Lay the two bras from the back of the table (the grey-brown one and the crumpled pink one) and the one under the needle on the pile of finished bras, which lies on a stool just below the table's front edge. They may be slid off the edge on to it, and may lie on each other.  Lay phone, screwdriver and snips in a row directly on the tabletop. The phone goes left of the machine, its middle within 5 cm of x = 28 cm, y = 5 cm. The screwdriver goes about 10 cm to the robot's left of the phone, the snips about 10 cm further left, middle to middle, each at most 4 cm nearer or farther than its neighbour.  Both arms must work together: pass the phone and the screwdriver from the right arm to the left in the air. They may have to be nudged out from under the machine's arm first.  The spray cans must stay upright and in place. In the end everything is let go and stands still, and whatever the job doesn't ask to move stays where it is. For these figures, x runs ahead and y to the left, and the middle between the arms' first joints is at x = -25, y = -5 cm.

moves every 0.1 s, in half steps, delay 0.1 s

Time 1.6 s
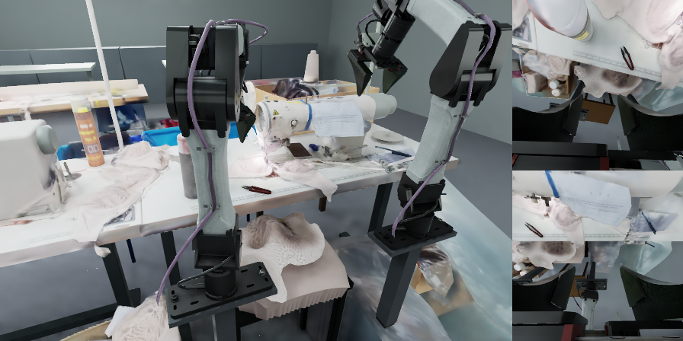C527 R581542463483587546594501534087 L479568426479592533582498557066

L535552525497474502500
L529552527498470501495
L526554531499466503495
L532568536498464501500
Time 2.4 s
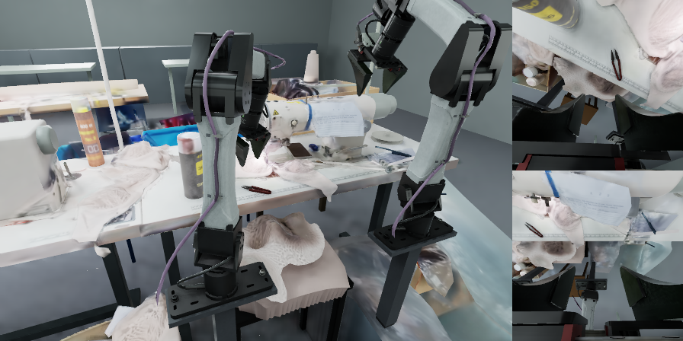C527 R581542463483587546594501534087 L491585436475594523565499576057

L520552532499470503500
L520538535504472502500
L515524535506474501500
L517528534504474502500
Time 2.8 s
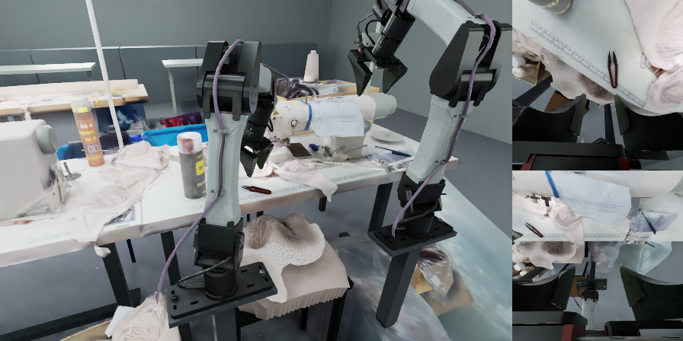C527 R581542463483587546594501534087 L494595440473595517554501584055

L515532528502478503500
L513528520500482504500
L511518517500484504500
L508512516500486504495
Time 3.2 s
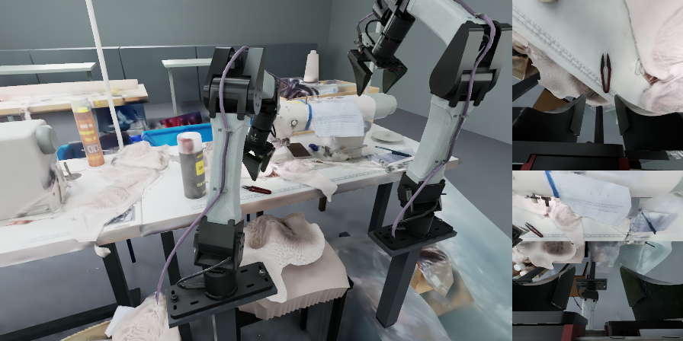C527 R581542463483587546594501534087 L497601445472595515545500589055

L506512513500488504495
L504514510499490506500
L504514507499492506500
L505514508499492506500
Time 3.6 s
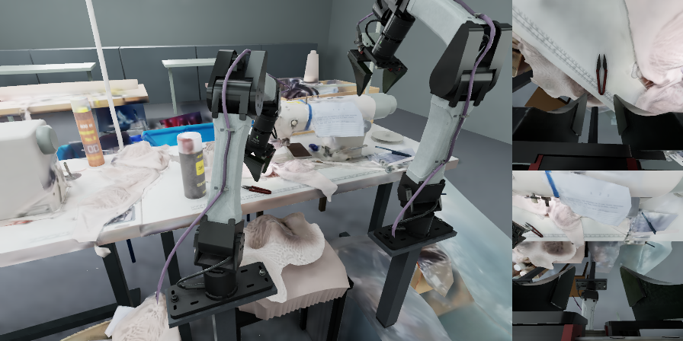C527 R581542463483587546594501534087 L498603447472595514541499591051

L504510507499494506500
L503504505499496506500
L501502502499498506500
L500500500499498506500
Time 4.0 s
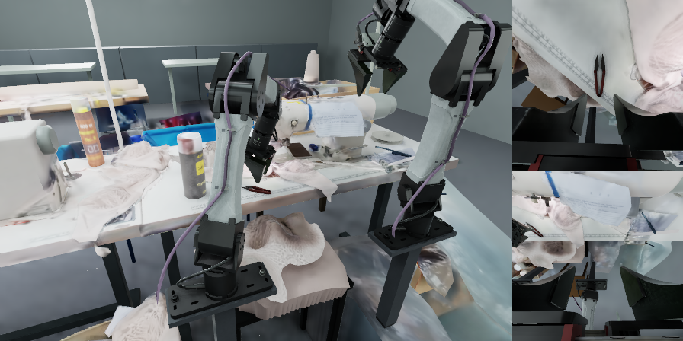C527 R581542463483587546594501534087 L499604448472595513538499592051

L499500498497498507500
L499500498497498507500
L498500497496498505500
L495502489494500506500
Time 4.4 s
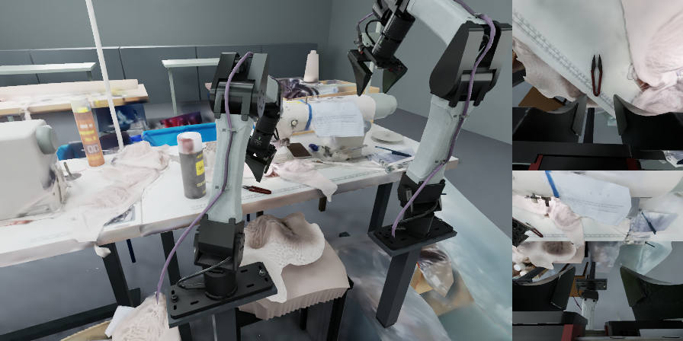C527 R581542463483587546594501534087 L499604449471595514538497593051

L494502487493500504500
L494500487495500503500
L496500490
L499500494
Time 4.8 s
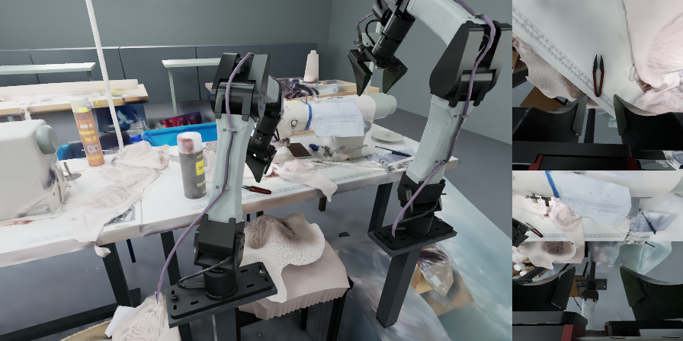C527 R581542463483587546594501534087 L499604448469594513537499593051

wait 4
L497508499
L494518501
L490532504
L488544503
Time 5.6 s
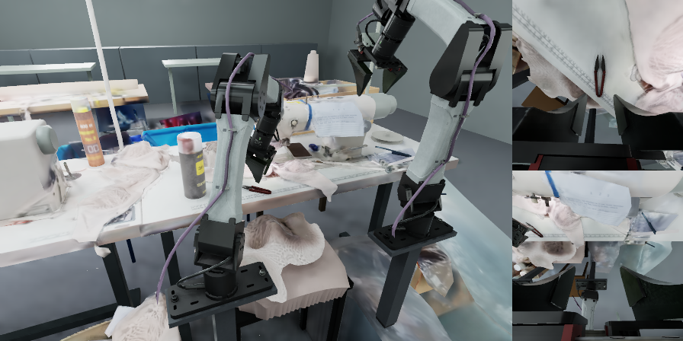C527 R581542463483587546594501534087 L499605448469594512537500593051

L485550507
L488548510
L490540514
L490536514
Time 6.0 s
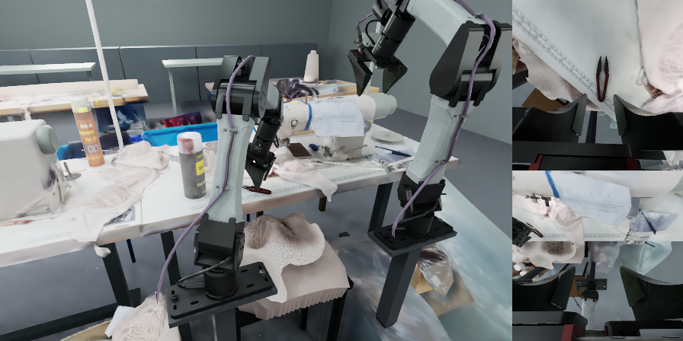C527 R581542463483587546594501534087 L498610447469594511537502593051

L489532512
L488532510
L489534509
L489532509
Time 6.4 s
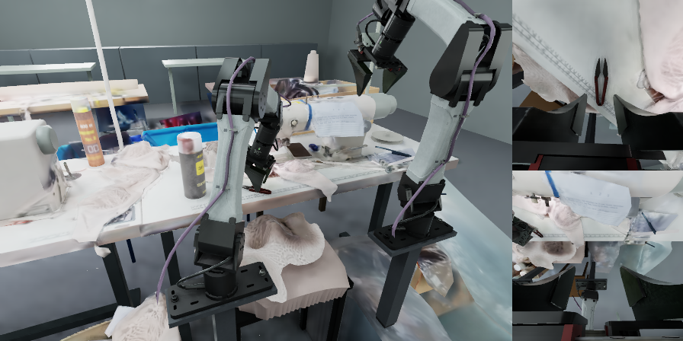C527 R581542463483587546594501534087 L498612447469594511537501593051

L490526506
L490520506
L490516506
L490516506
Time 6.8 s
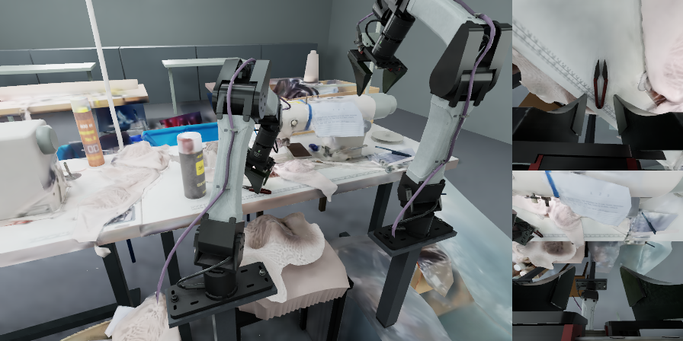C527 R581542463483587546594501534087 L498614448469594512537501593051

L490516506
L492514505
L495510503
L499504503
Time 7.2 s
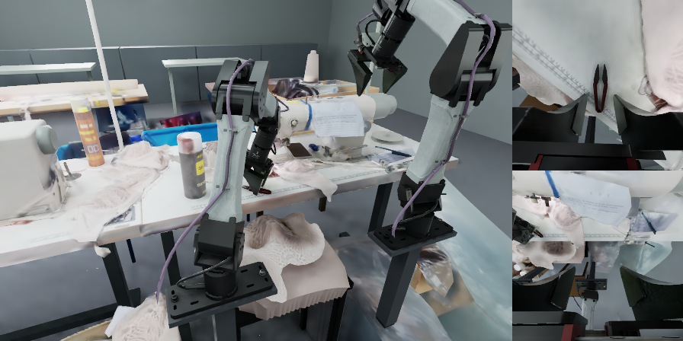C527 R581542463483587546594501534087 L497616448469594512537500593051

hold
hold
L502500499499500498460
L502496499499500498460
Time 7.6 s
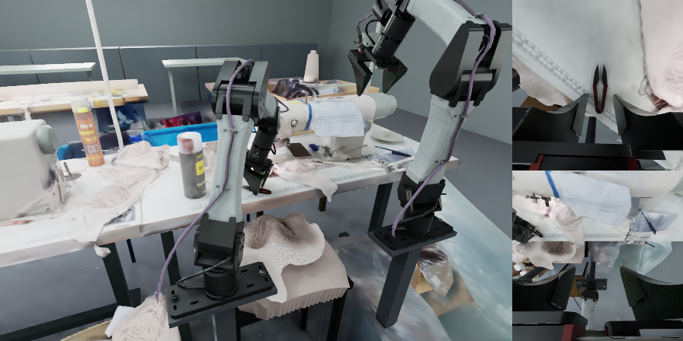C527 R581542463483587546594501534087 L497616449469594512538500593043

L502496499499500498465
L502496499499500498483
L501496497499500498484
L501496497499500498484
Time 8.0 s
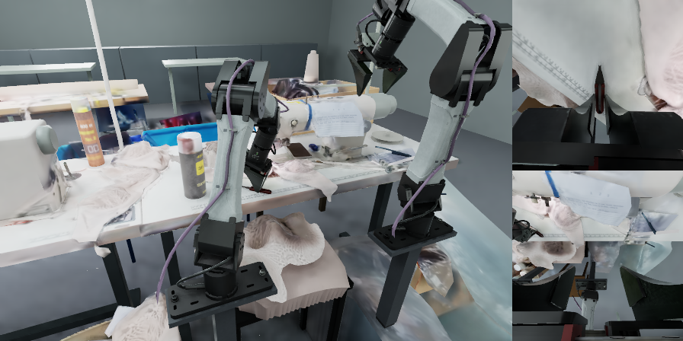C527 R581542463483587546594501534087 L497616449469594513538500592017

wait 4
L502498499
L503498498
L503498498
L503498498
L503498498
L503498498
L503498498
L503498498
L503498498
L503498498
hold
hold
L496486498
L492474495501502502490
L480444494501508502490
L468414494502512503490
L447406517505520504490
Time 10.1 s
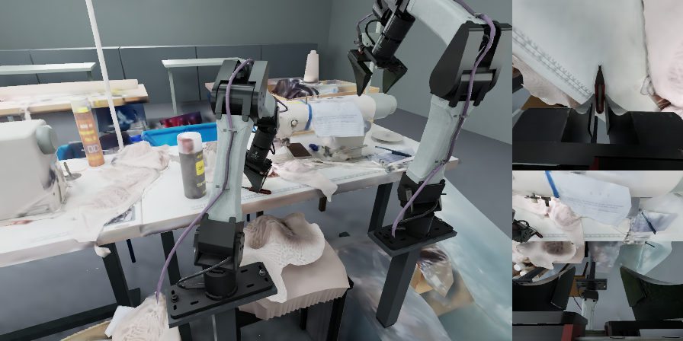C527 R581542463483587546594501534087 L496616448470595511539502592017

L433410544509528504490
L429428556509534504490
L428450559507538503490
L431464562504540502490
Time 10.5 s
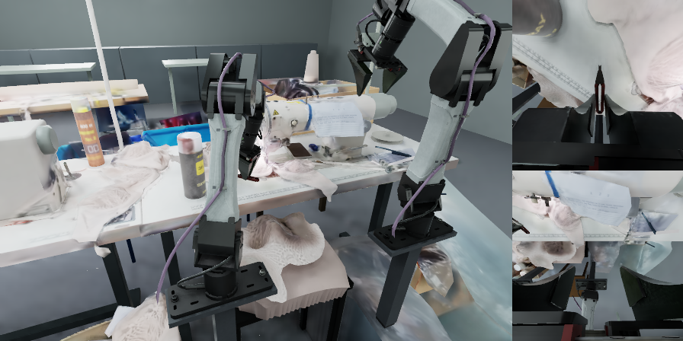C527 R581542463483587546594501534087 L487606451471595514547501588017

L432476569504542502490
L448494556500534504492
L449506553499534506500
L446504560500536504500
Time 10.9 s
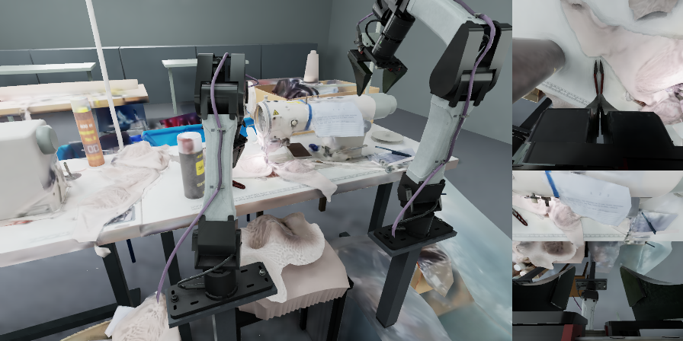C527 R581542463483587546594501534087 L475600460474594520561499579000

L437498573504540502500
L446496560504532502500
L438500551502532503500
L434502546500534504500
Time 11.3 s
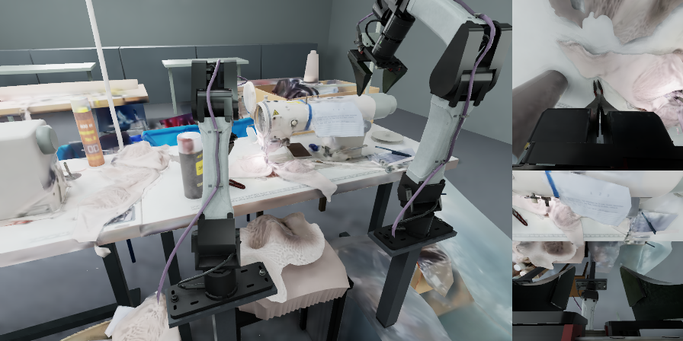C527 R581542463483587546594501534087 L466600468478594525572499569000

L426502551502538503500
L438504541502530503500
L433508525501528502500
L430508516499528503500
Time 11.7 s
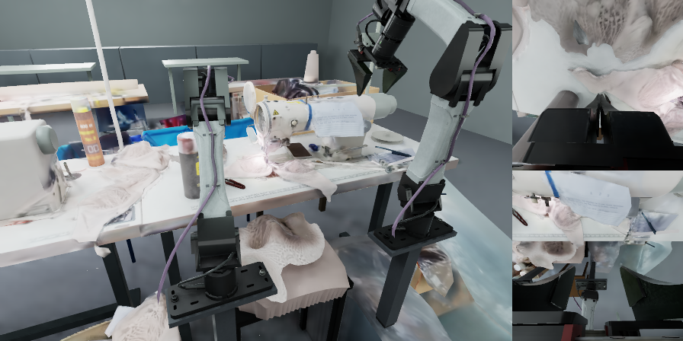C527 R581542463483587546594501534087 L456600473481594528581499559000

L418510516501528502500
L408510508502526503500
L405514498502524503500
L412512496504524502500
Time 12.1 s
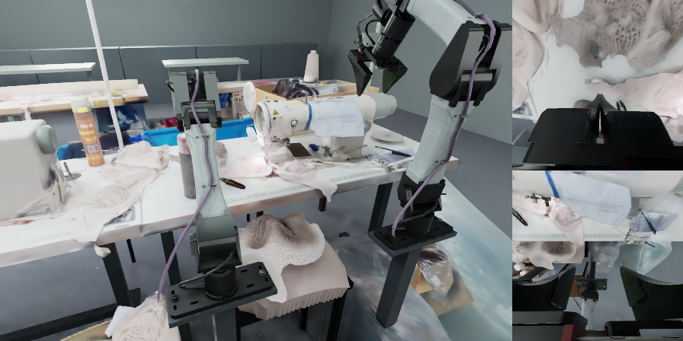C527 R581542463483587546594501534087 L443601473485595528587499550000

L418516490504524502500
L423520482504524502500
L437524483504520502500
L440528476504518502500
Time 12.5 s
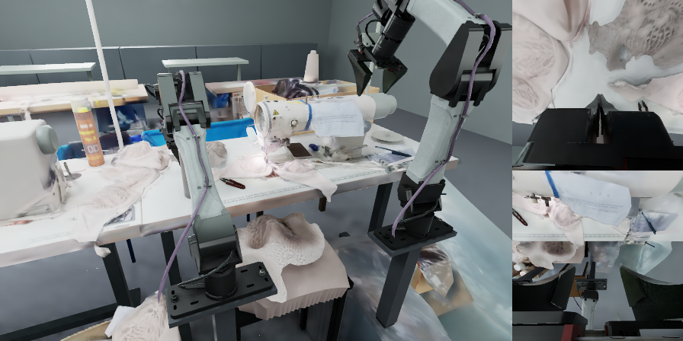C527 R581542463483587546594501534087 L431603467488596527590499543000

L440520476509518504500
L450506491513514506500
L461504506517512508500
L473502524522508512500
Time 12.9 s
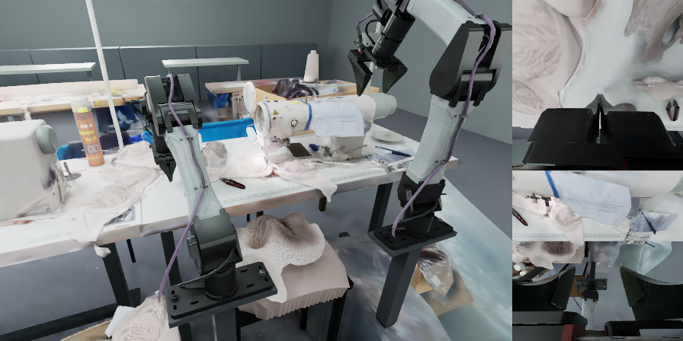C527 R581542463483587546594501534087 L424612457494598521592498538000

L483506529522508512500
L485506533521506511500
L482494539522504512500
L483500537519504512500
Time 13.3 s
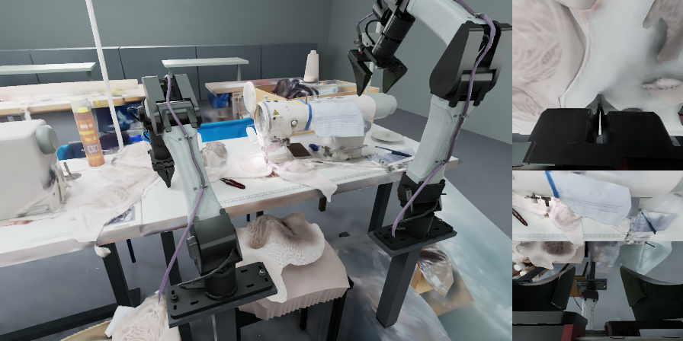C527 R581542463483587546594501534087 L423616456493597522593498537000

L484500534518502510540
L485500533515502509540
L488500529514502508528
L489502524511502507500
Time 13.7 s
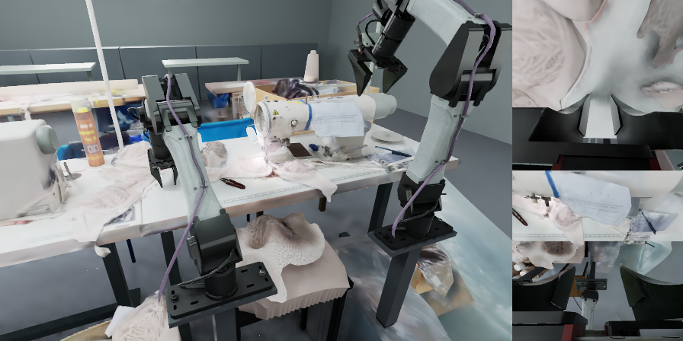C527 R581542463483587546594501534087 L422616458492596526593498536039

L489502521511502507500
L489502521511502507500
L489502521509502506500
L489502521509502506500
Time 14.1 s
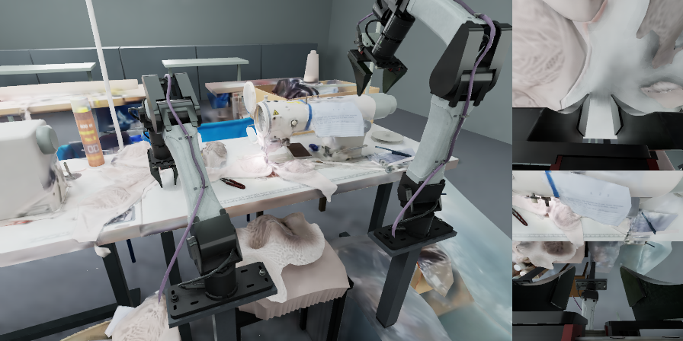C527 R581542463483587546594501534087 L422616458492596527593498536039

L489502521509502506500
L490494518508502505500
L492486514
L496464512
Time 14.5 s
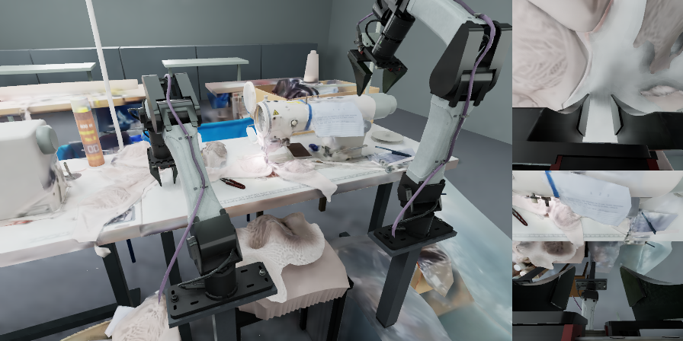C527 R581542463483587546594501534087 L421616460490595529593499535039

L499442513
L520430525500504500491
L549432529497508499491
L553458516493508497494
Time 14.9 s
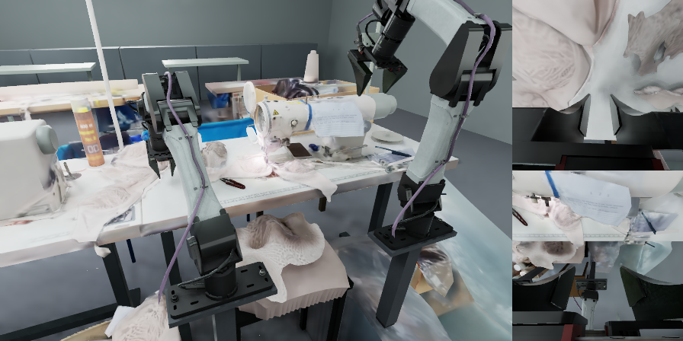C527 R581542463483587546594501534087 L420609464488593534594499534034

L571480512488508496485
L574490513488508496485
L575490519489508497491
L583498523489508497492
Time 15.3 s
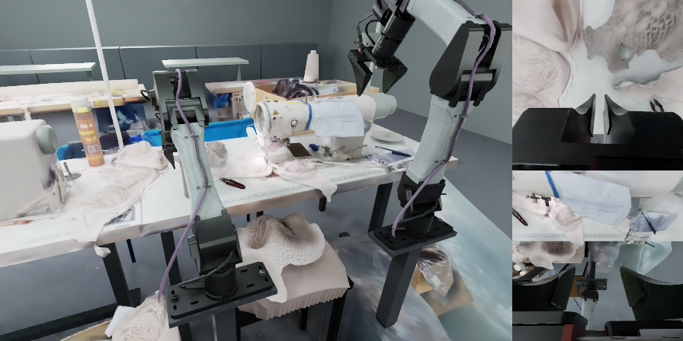C527 R581542463483587546594501534087 L431604469492594534597499526017

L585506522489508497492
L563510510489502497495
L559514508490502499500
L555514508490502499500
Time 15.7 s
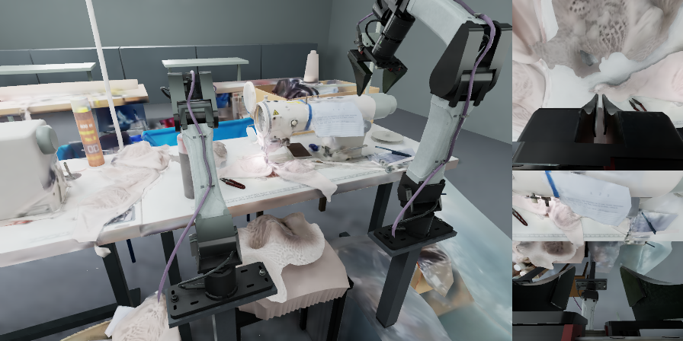C527 R581542463483587546594501534087 L443604474495594534598498518007

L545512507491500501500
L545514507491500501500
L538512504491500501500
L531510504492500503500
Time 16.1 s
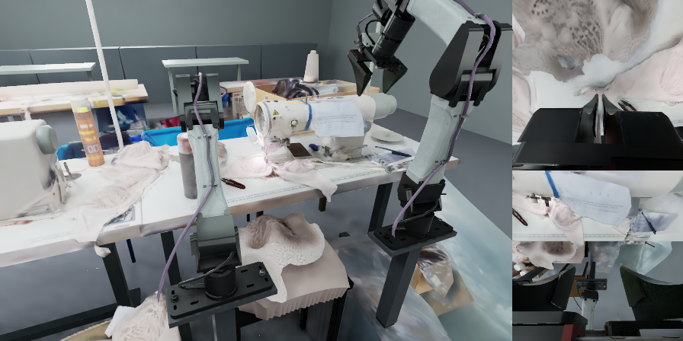C527 R581542463483587546594501534087 L451607476498594533599498514007

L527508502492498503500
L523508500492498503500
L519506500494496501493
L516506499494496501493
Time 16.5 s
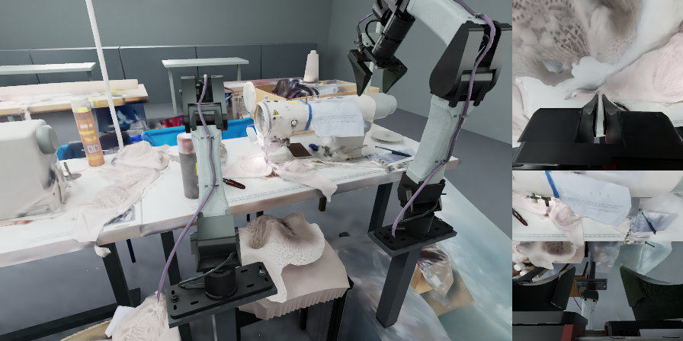C527 R581542463483587546594501534087 L456608478499595532599497511004

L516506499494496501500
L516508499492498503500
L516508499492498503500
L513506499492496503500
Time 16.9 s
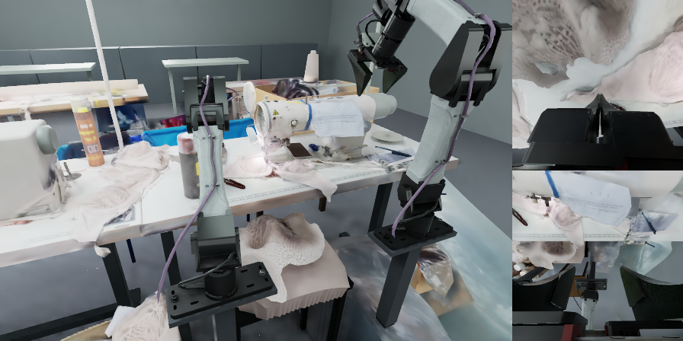C527 R581542463483587546594501534087 L459609478500595532600497509000

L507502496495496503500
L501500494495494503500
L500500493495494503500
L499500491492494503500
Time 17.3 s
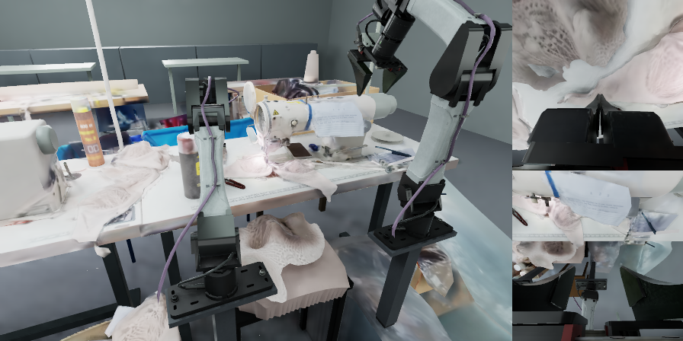C527 R581542463483587546594501534087 L460610479500595532600497508000

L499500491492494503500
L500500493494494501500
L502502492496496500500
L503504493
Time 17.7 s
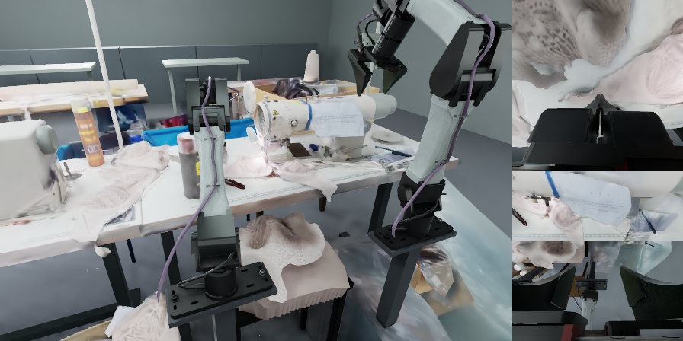C527 R581542463483587546594501534087 L460609479498595531599498511000

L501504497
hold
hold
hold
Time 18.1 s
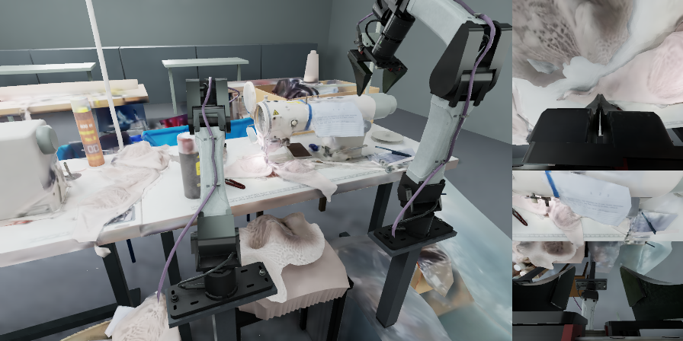C527 R581542463483587546594501534087 L460609478498596529599499512000

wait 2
L502496499501498502514
L505494497501494502506
L512490490501486502507
L522486482501478502500
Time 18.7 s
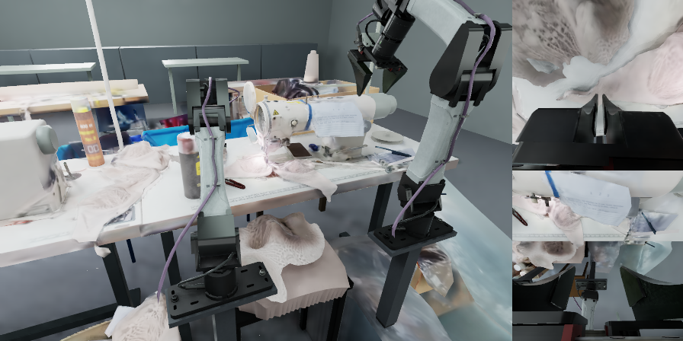C527 R581542463483587546594501534087 L460610478498596529599499512008

L530478469503466501514
L536458468508458502511
L535440473514450503516
L532436480519446504511
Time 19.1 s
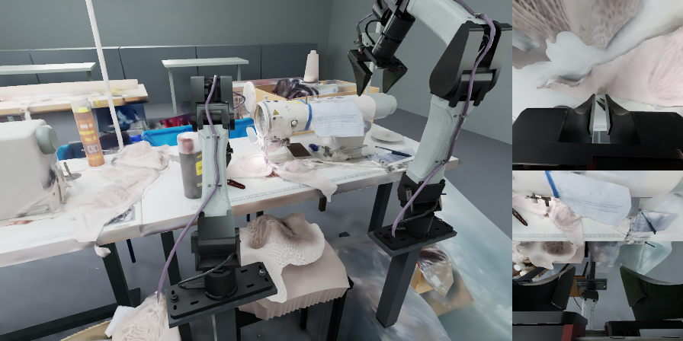C527 R581542463483587546594501534087 L465613472494598521597500525018

L529444479519444504512
L525454472518444505507
L524462471518444505509
L520468471518446505506
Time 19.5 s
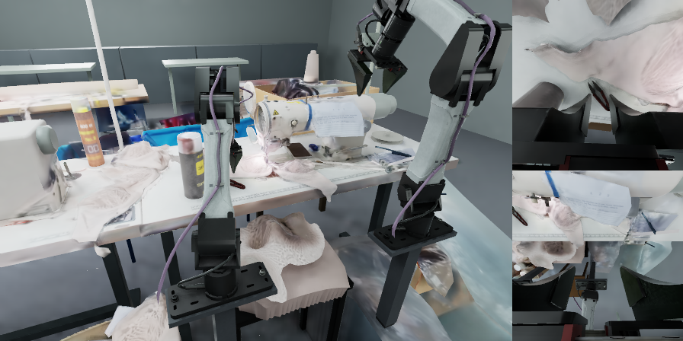C527 R581542463483587546594501534087 L472609465486597520587503550035

L511468484517458504500
L507468489517462504506
L505470490517466504506
L507472484515468505500
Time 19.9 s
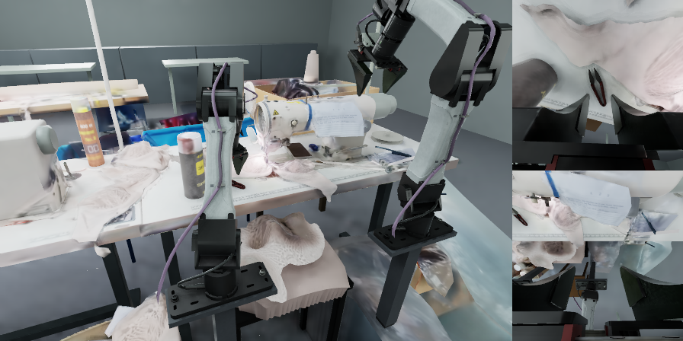C527 R581542463483587546594501534087 L475610461480597517575504566043

L509470487515474505500
L504468495517480504500
L503468493515482502500
L500468493514482503500
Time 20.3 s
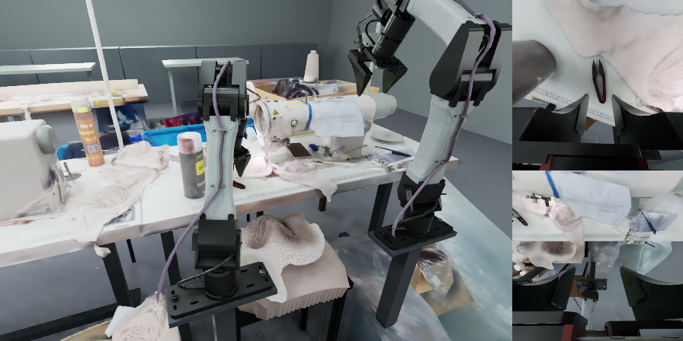C527 R581542463483587546594501534087 L477610458477596515567504574045

L504470491514480503500
L505470492512482504500
L503470493512488504500
L498470497511492503500
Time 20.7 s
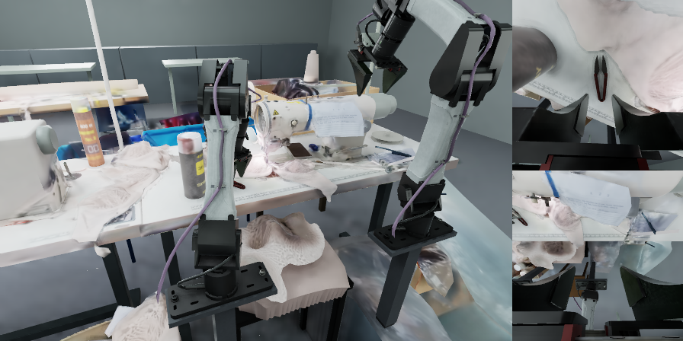C527 R581542463483587546594501534087 L479610457475596515560504580045

L493470497511496503500
L494470499511496503500
L493470500511498503500
L494468501511498503500
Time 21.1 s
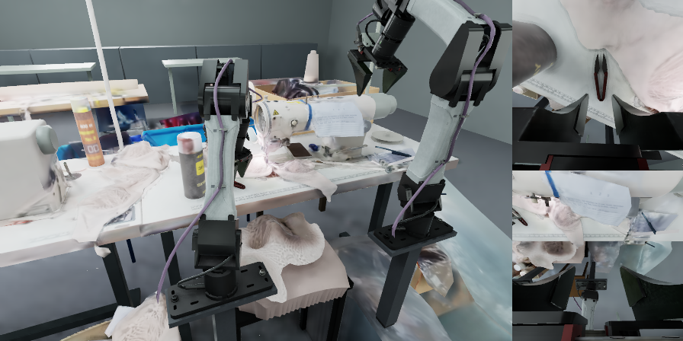C527 R581542463483587546594501534087 L479610456475596515559503581045

L495472503511498503500
L495480503507498503500
L498496501
L498504501
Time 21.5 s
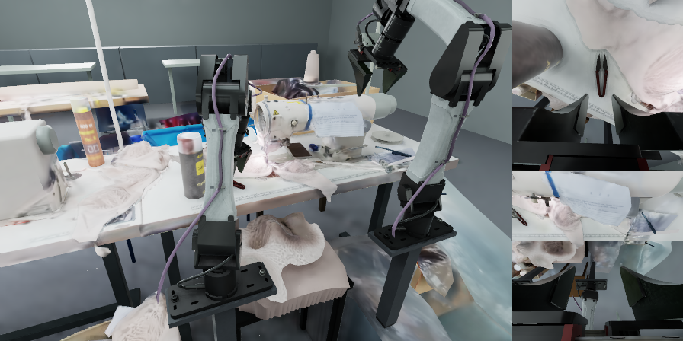C527 R581542463483587546594501534087 L478606456473595519558500581045

L500506500
L502506499
L500506500
L500506500
L502506499
L502506499
L502506499
L502506499
L500506500
L500504500
L500504500
L500504500
L500504500
L500504500
L500504500
L498510501
L496516505
L494528509499498498500
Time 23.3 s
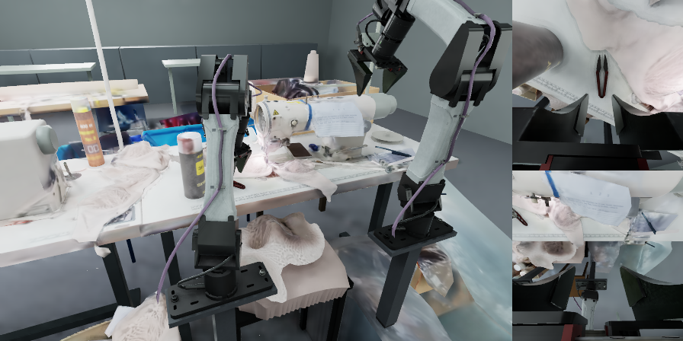C527 R581542463483587546594501534087 L478606456473594518558501582045

L491534513
L489534512502496499500
L489524509
L492518505
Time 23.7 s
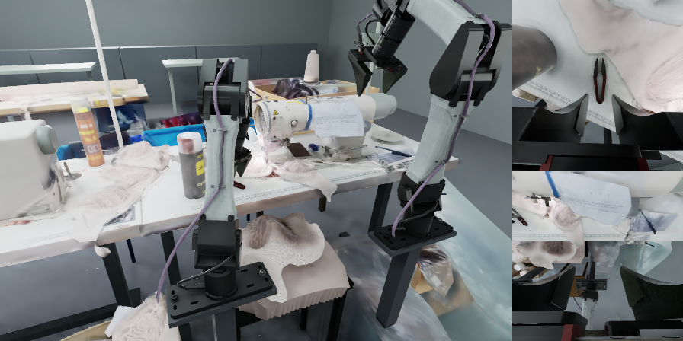C527 R581542463483587546594501534087 L478611458473595518558501582045

L492520503
L491524501
L490524499
L490524499
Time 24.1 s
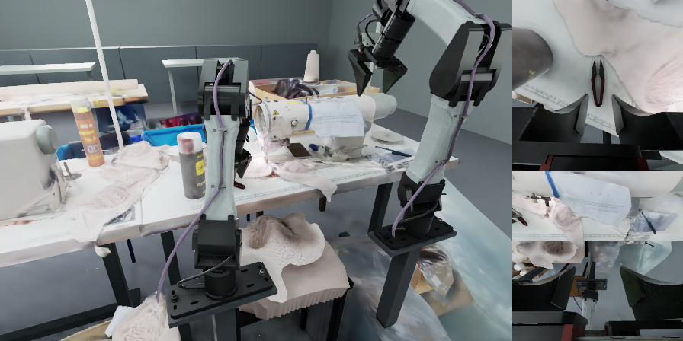C527 R581542463483587546594501534087 L478613458473594519558500582045

L492524498
L492518498
L492514498
L492510498
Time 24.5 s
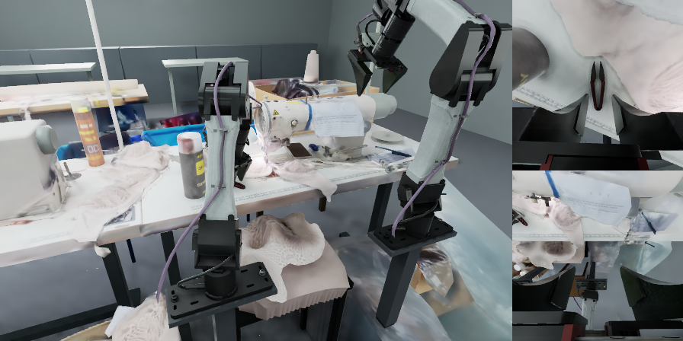C527 R581542463483587546594501534087 L478615458473594519558500582045

L492508498
L491508496
L491508496
L492506495
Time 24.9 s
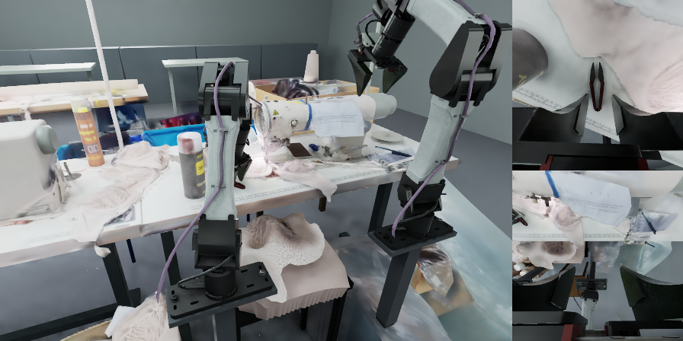C527 R581542463483587546594501534087 L478615459473594519558500582045

L492506495
L496502498
hold
L497498499499498498460
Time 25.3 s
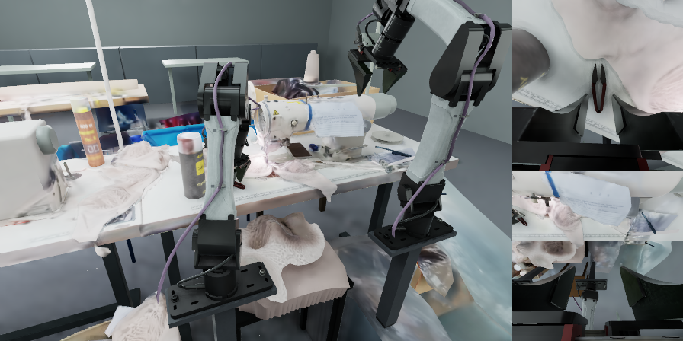C527 R581542463483587546594501534087 L477616458473594519557500582045

L497496499499498498460
L499496498499498498473
L502496499500500500484
L500496500500500500484
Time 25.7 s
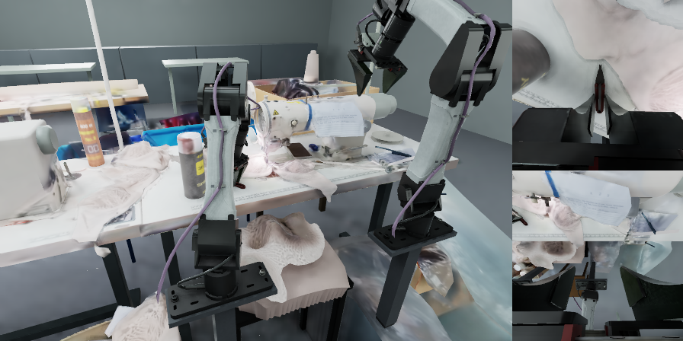C527 R581542463483587546594501534087 L477616458473594519556500583017

L500496500500500500484
L501496497
L501496497
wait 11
L498486501
L498474501500504500490
L493450507500508500490
L489428512500514500490
L467424535502524499490
L449436551502534499490
